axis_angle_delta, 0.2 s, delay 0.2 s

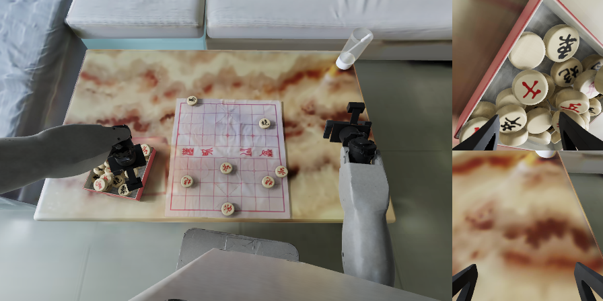R 599 -289 123, 80 -9 -59, 0 -99 15, 89. L 339 425 90, -6 25 -97, -53 81 24, 54. Base. Head 8 68. Camera 154 66 822, 37 5 -93, 15 -99 0

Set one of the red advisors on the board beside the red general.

right position: 0.0 0.0 0.0
left position: -0.1 0.3 -0.8; rotation: 0.45 -0.73 0.51 0.1; gripper: 5.4
